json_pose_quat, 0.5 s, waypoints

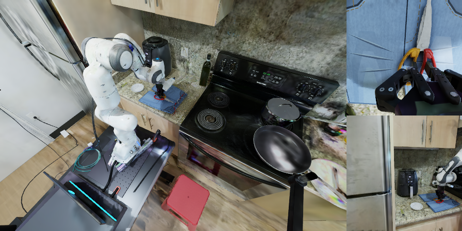R 458 -6 36, -1 0 -100, -100 7 1, 25. Camera -260 -488 881, 54 27 -80, 44 -90 -1
{"arm": {"position": [0.458, -0.006, 0.036], "rotation": [0.002, 0.682, -0.731, -0.003], "gripper": 0.025}}

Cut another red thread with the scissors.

{"arm": {"position": [0.463, -0.003, 0.029], "rotation": [0.001, 0.686, -0.728, 0.000], "gripper": 0.058}}
